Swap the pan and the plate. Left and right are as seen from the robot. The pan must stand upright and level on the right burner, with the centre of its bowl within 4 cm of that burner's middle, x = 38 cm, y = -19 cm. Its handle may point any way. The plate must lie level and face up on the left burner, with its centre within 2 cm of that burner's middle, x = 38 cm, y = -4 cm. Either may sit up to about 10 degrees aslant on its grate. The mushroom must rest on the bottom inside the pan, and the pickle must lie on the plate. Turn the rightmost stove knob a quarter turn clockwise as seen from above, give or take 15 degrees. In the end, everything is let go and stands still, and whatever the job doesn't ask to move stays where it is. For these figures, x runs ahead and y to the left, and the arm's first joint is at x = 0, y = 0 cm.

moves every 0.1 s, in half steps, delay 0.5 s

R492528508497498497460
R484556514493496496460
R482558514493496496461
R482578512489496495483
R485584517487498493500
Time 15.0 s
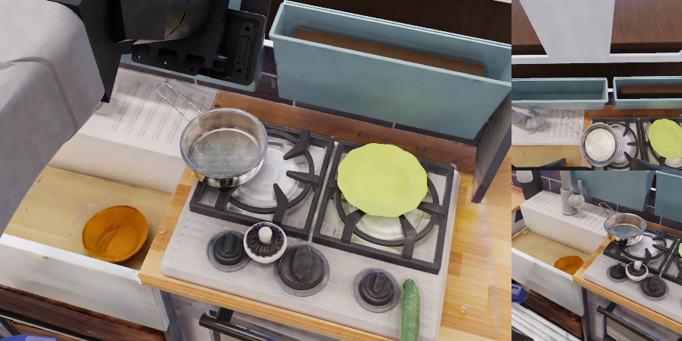C556 R486596346520565573596503471074

R486588521487498493500
R484598521486498492500
R486596521488498491500
R486592521490498491500
R492568516492500492500
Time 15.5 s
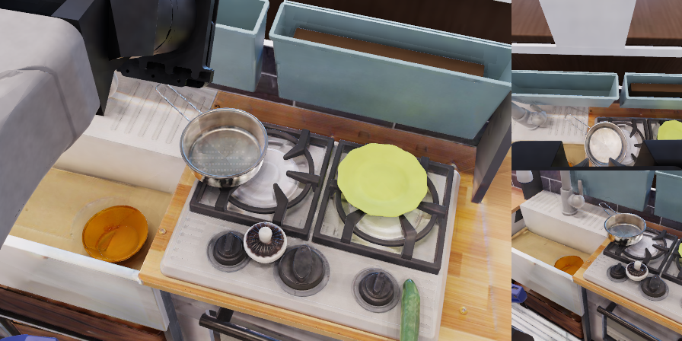C556 R482603348519566573597500475022

R498560514496502493500
R503552511497502495500
R502556507
R501558504495502497500
R501552502495502497500
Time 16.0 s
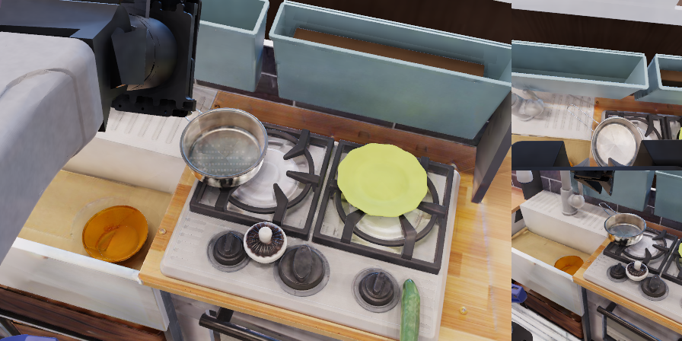C556 R478620352518571568598495479021

R500546500
R500542500
R501540498
R501542496494500498500
R499544496492500498500
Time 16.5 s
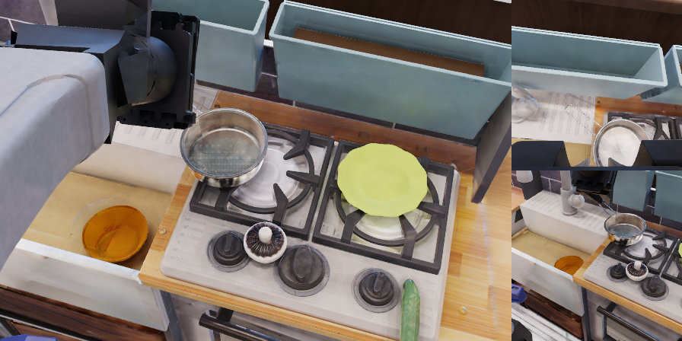C556 R478626354520571568598493479021

R500540492492500498500
R500534492492500500500
R501528490492500498500
R499526489492500498500
R499526489492500500500
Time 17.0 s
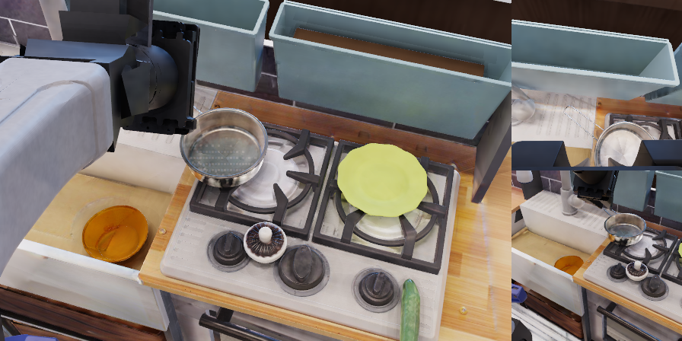C556 R478629356520570569597493479021

R499528487492500500500
R501524488492500498500
R501518490
R501506496
hold
hold
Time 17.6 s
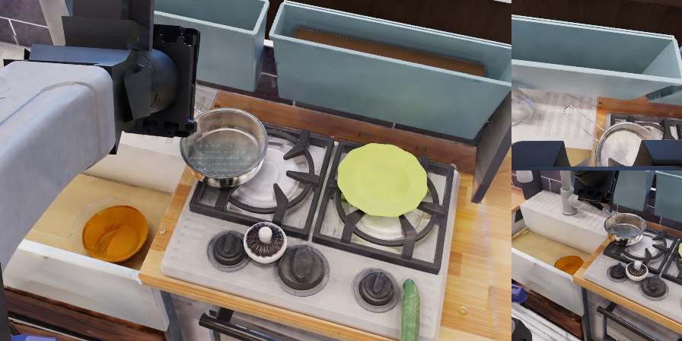C556 R478631356520570568597493479021

hold
R501512504
R502522509
R503528513
R503526513
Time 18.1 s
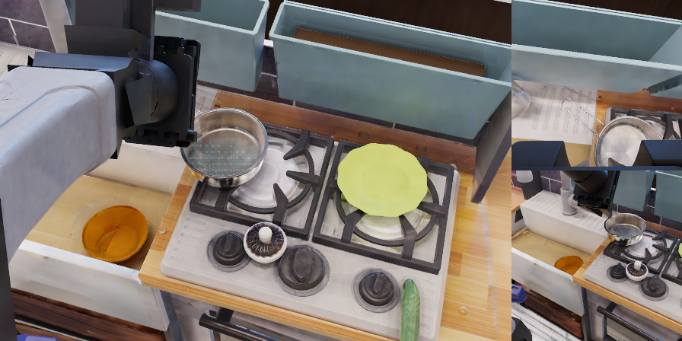C556 R478633355521572566597491479021

R505518514
R504512516
R504510516
R505512514
R505510512
R504506509
R502502507
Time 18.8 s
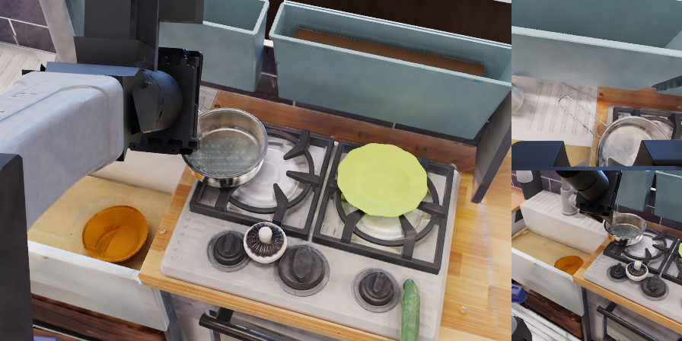C556 R478639356521573565597491480021

R503500505
R503500503
hold
hold
R501500502501500502479
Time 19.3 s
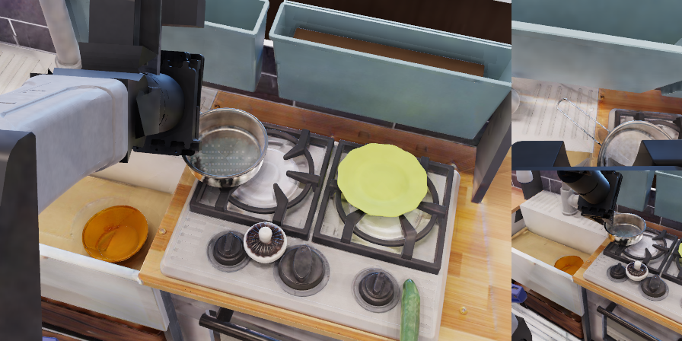C556 R478641357521573566597491480021

R499500502501500502479
R499500502501500502492
hold
hold
hold
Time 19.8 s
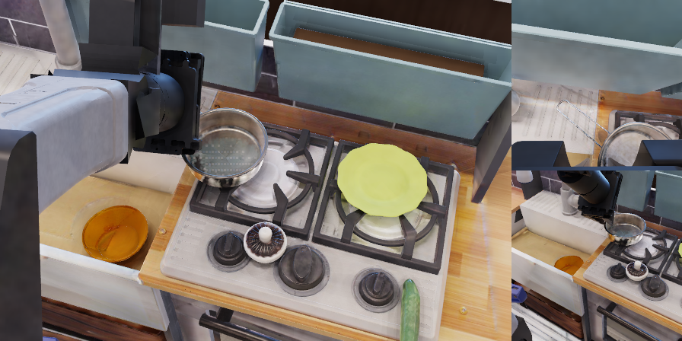C556 R478641358521572566597491480009

R501492504
R502482509
R498460501
R495438495
R484436498502490501496
R475436502504478499496
R467452508504464499496
R463466509502456499496
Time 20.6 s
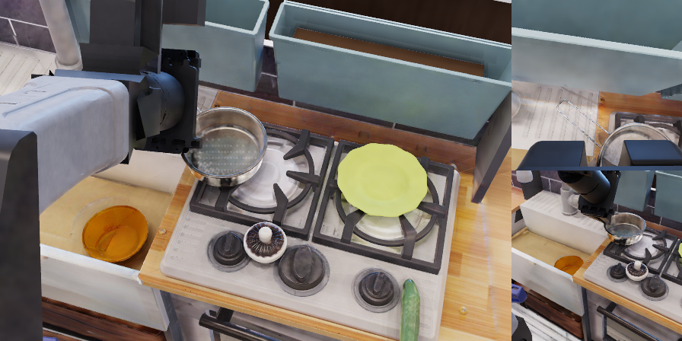C556 R478641358520572566598491480005

R456474511502450499496
R450476516504444499496
R447476519507442498496
R447478521507440498496
R449484522507440498496
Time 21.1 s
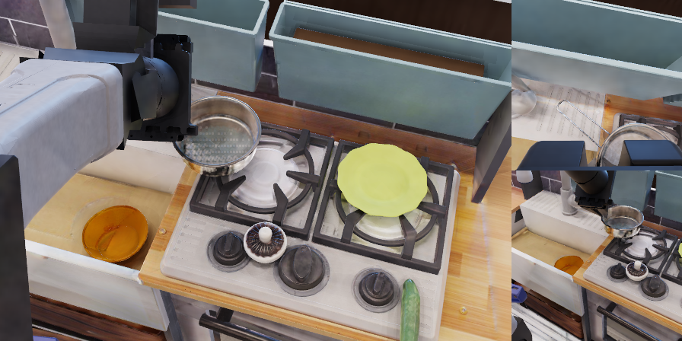C556 R475636357511573567599492491005

R451490522504440499496
R454494519504438499496
R456496517504438499496
R463510513506454500496
R473518509506470500496
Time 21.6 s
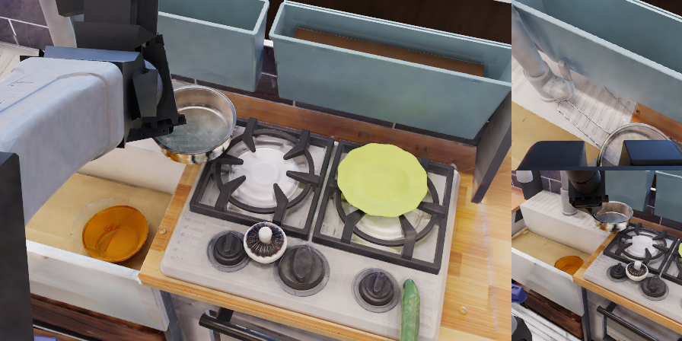C556 R468636359489573568597493523005

R481522509506484500496
R487524509507492498496
R489518512507494498496
R492512514507496498496
R492506516509496498496
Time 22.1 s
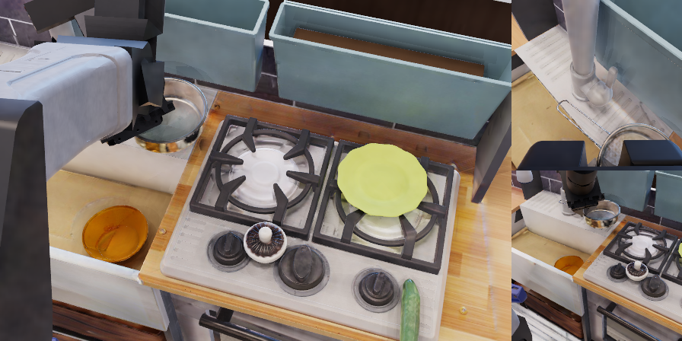C556 R461640360468573561586495551005

R492504516509496498496
R490506514507496498496
R488508513507496498496
R489502512507496498496
R490500508
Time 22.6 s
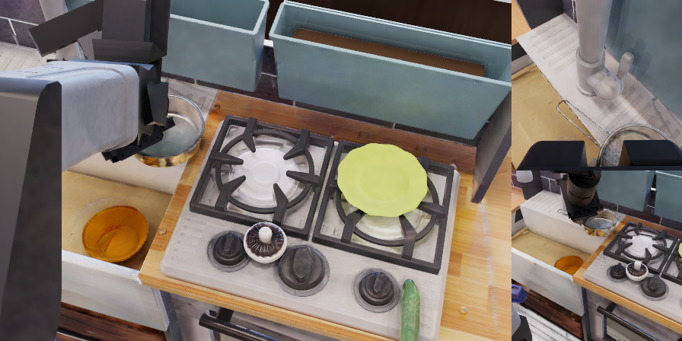C556 R461646360467573560585495552005

R493498504
R493498504
R493498504
R493498502
R493498502
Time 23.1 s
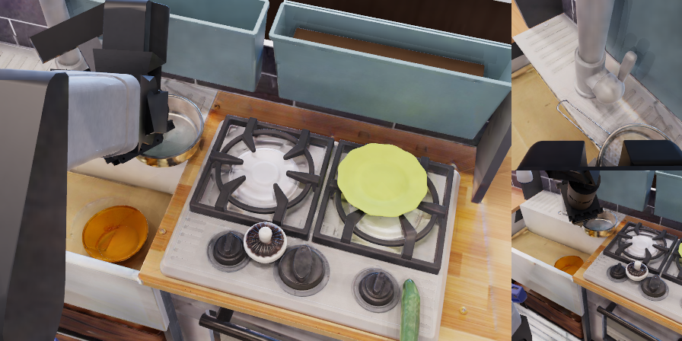C556 R460648361467572562585494553005

R497498503
hold
hold
R501498502
hold
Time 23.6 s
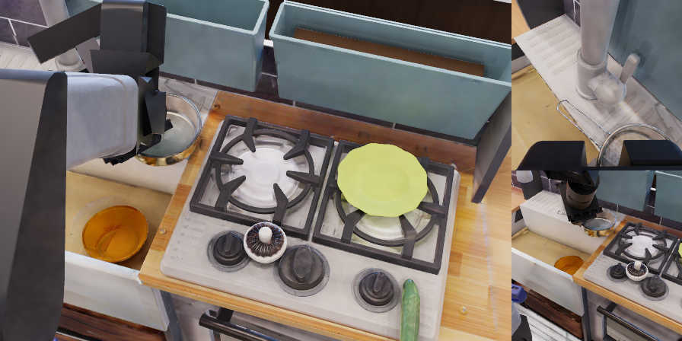C556 R459648361466571562584493554005

hold
hold
hold
hold
hold
hold
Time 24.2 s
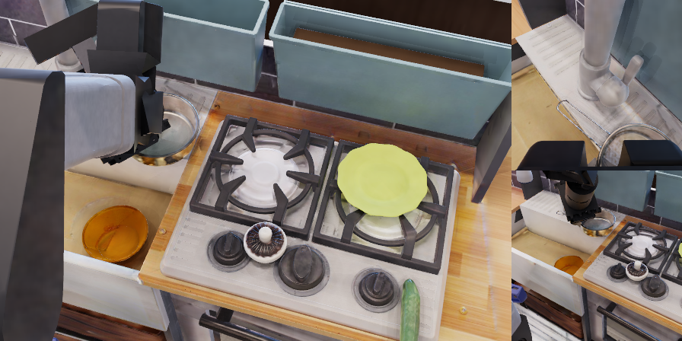C556 R459648361467571561584493554005

R499498502500500500516
R499498502500500500516
R499498502500500500515
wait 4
R500490506
R501482511
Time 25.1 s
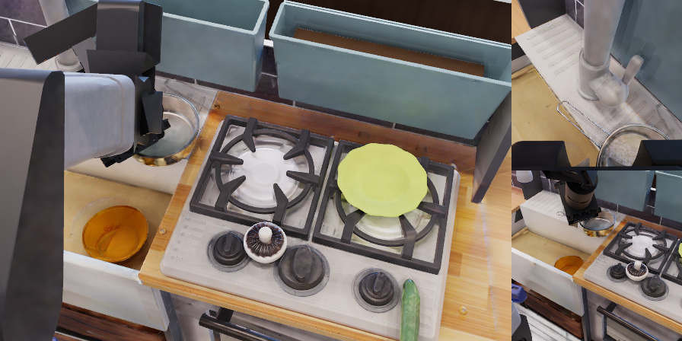C556 R459648361467572562584493554020

R507452496496504491500
R515430475492508481500
R537434452489512470500
R560440443489516462500
R584466439486518457500
R596490434481518454500
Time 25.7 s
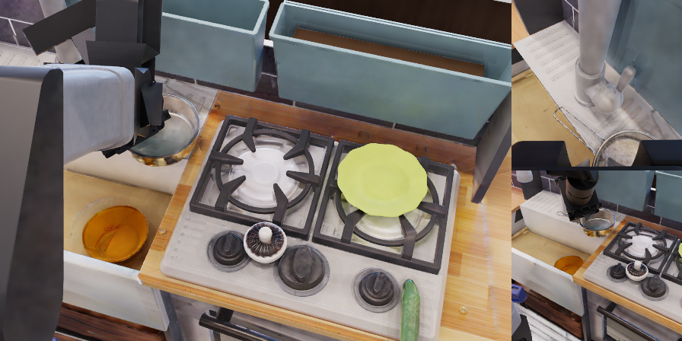C556 R459645364468570563584491553020

R580502440481514462500
R585498444485514463500
R591492443487516462500
R582490449490514466500
R583494443489514464500
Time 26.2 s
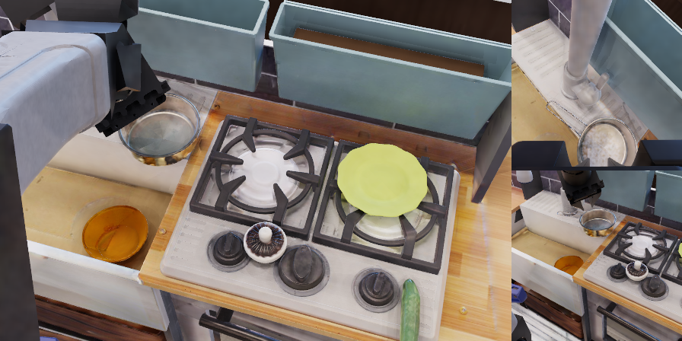C556 R467634359487577563584475548020

R587498438485514461500
R576502439486514465500
R582498439487516463500
R586496440487516462500
R578494446488514466500
